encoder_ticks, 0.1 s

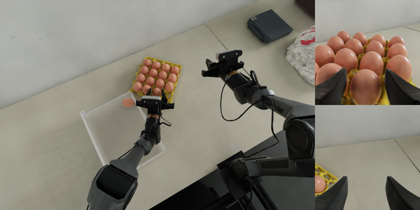R joints -20 91 -36 -17 -27 13, 403 -418 173, 88 -20 -42, -22 -98 -1, 48. L joints -53 145 -89 -31 -43 19, 435 -164 68, 82 -53 -20, -54 -84 0, 49. Camera 117 -13 755, 35 -17 -92, -46 -89 -1
1818,3082,1638,1856,1741,2194,48,1440,3697,1036,1697,1554,2266,49

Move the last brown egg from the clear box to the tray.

1818,3082,1638,1856,1741,2194,47,1453,3640,1072,1713,1588,2218,48
